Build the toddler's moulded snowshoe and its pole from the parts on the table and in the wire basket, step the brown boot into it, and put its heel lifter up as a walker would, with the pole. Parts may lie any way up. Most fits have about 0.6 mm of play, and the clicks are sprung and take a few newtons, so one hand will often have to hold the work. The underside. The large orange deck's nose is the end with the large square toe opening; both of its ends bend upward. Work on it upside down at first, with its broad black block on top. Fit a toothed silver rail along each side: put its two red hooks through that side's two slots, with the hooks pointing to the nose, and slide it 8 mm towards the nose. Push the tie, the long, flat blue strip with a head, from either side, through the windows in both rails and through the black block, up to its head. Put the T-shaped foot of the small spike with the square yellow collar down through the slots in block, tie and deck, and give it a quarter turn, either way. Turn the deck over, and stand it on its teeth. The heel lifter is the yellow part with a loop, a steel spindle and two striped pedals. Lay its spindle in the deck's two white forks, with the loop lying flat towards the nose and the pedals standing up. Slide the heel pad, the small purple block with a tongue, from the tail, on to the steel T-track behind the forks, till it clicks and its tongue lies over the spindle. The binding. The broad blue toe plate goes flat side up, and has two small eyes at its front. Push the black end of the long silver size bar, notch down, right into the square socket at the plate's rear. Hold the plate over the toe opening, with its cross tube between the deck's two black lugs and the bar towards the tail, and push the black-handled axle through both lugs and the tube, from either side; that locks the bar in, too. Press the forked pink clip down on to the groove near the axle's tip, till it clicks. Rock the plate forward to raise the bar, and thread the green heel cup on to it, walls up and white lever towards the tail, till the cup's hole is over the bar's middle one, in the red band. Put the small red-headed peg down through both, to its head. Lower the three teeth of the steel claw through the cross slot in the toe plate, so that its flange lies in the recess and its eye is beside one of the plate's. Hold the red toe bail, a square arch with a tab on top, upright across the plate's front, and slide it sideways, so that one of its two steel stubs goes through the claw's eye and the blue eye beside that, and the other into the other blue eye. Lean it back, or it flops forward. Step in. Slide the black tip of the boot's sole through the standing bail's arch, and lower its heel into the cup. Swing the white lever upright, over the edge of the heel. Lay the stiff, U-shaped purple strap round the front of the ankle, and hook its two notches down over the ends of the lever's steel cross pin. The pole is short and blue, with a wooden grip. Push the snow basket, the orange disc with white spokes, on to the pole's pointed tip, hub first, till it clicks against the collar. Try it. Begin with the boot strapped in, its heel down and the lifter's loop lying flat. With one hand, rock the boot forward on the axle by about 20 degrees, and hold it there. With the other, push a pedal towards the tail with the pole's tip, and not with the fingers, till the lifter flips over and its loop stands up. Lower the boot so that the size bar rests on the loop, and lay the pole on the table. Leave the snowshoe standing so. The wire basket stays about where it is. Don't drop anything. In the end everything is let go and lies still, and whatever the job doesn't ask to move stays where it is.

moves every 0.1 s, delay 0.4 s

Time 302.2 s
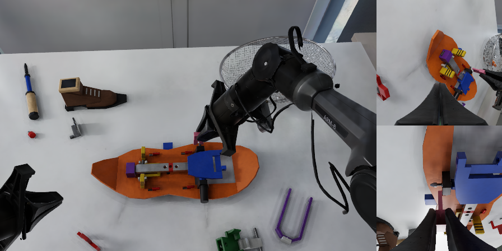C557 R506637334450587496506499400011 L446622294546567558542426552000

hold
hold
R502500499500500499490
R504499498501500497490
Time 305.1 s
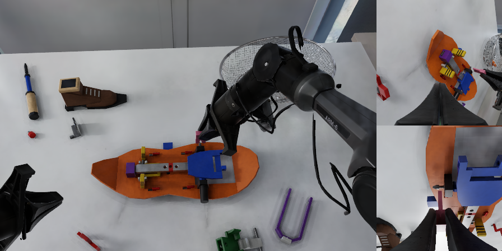C557 R507637334452588498505500400011 L446622294546567558542426552000

R500500499
R499499498
R498499497
R498498497
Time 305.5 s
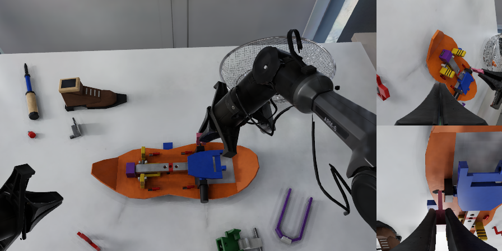C557 R507639334452588498505500400011 L446622294546567558542426552000

R497497497
R498497498
R498499498
R498499498
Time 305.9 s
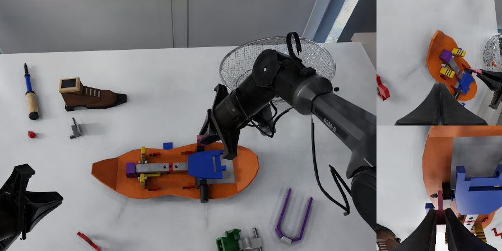C557 R508640333453588497505499400011 L446622294546567558542426552000

R498498498
R498497498
R498497498
R499497498
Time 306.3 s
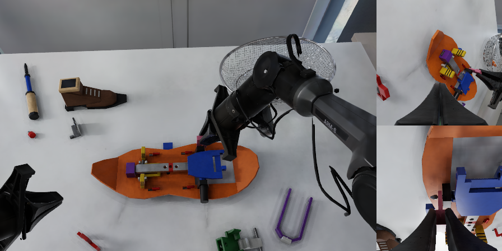C557 R508640333452588498504500400011 L446622294546567558542426552000

R499497498
R498497498
R499497499
R499498500
R499498500
hold
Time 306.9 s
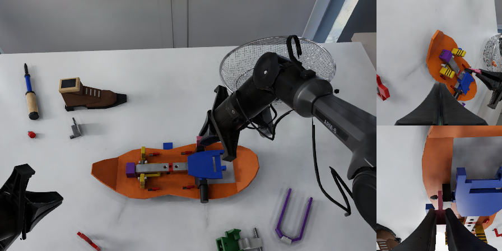C557 R508640333452588498504500400011 L446622294546567558542426552000

hold
R500500499
R500502499499499500490
R500505500
R500507501
R500509501
